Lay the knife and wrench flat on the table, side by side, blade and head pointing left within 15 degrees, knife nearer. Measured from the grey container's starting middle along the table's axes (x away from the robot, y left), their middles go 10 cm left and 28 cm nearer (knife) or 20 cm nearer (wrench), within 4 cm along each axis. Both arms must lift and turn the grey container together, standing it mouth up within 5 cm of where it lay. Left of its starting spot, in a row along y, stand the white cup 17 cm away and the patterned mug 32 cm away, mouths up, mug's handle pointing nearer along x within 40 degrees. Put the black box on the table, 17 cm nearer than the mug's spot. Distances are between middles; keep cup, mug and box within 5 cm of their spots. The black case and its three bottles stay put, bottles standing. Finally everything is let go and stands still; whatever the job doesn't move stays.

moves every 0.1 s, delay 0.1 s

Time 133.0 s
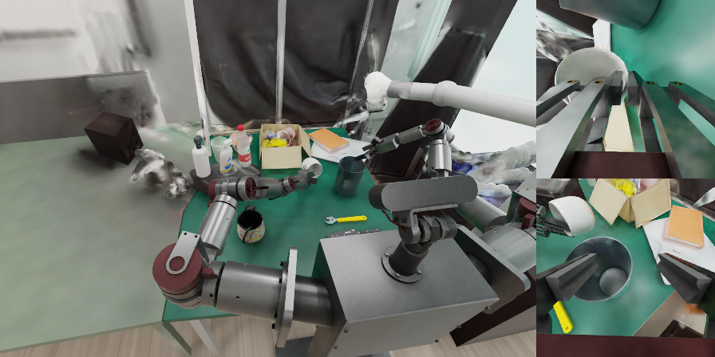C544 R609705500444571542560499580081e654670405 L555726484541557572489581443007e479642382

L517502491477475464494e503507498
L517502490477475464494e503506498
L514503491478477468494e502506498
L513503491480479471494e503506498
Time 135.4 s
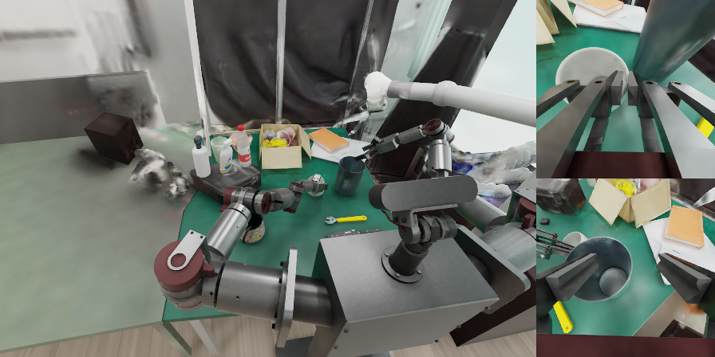C544 R609705500444571542560499580081e654670405 L568735477548561563585484450007e490650375

L503506501
L502508500
L501506499500501501537e497508500
L500503499500500501537e496503502
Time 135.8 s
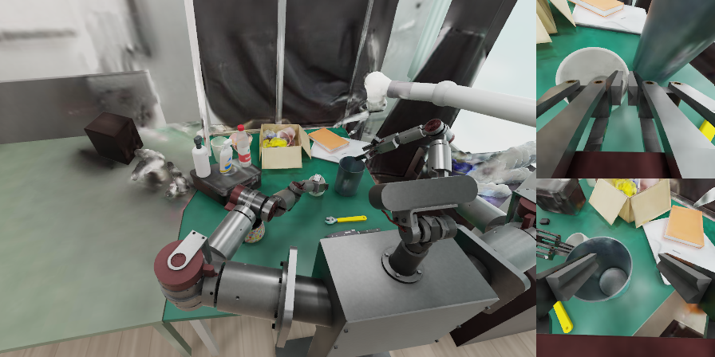C544 R609705500444571542560499580081e654670405 L569736477549560563585484450011e494654373

L499500501501500501527
L500500500500500500509
hold
hold
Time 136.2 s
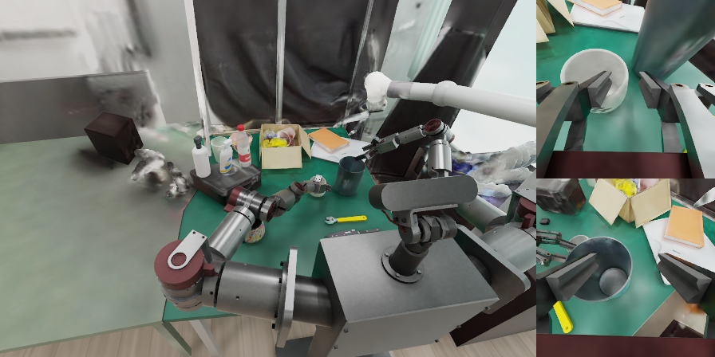C544 R609705500444571542560499580081e654670405 L570736477549560563585485449041e494654373

hold
L499497499
L498494498
L498493498
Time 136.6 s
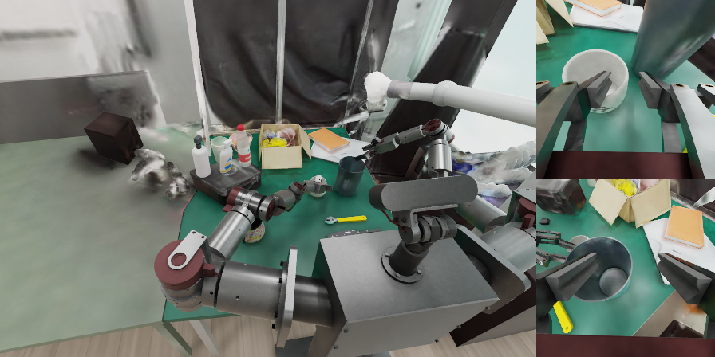C544 R609705500444571542560499580081e654670405 L570736477549560563585485449042e492653374

L498492499
L499493499
L498494500
L498495499
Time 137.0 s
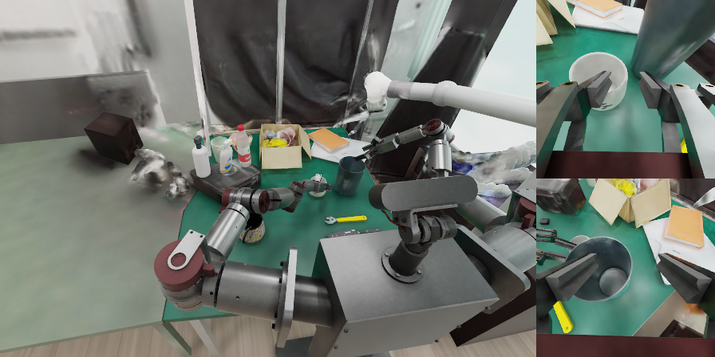C544 R609705500444571542560499580081e654670405 L569733476549561563585484450042e488650377

L498495499
L498495499
L499495499
L498492497
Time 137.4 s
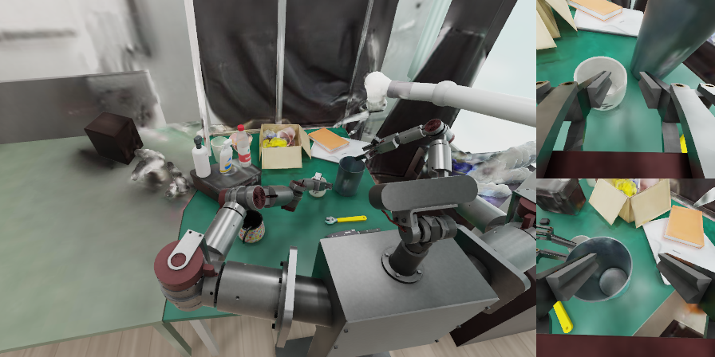C544 R609705500444571542560499580081e654670405 L568731475549560563585484450042e484648379

L497488496
L496491499
L497490499
L497488496
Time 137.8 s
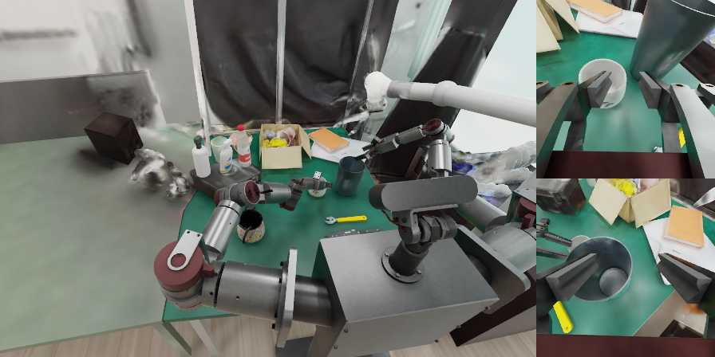C544 R609705500444571542560499580081e654670405 L567728474548561563585484450042e480645381

L498490499
L499495501
hold
hold
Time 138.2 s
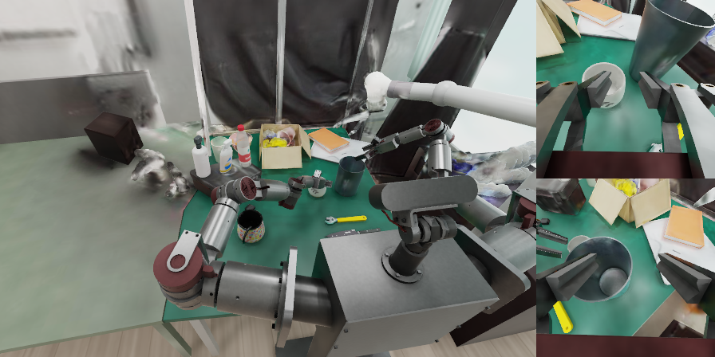C544 R609705500444571542560499580081e654670405 L567725473549560563585485449042e477643382

hold
L497500501e497500501
L488499505501502502500e490498504
L476497511502504503500e480495506
L463495515502505504500e469493508
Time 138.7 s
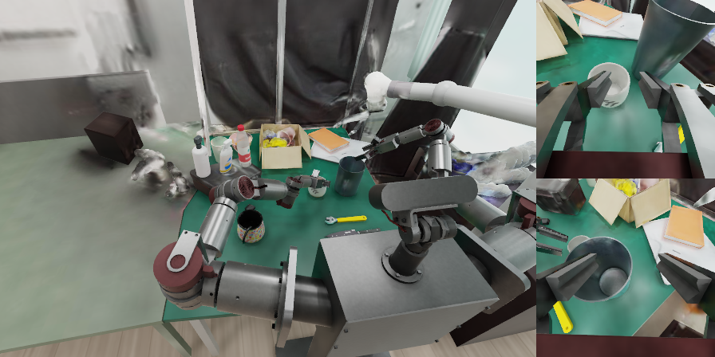C544 R609705500444571542560499580081e654670405 L564725475549561563584487447042e474642383

L452495515503507506500e460490509
L444495513502506505500e453489507
L435495509503508506500e445487505
L429495503502508505500e439487500
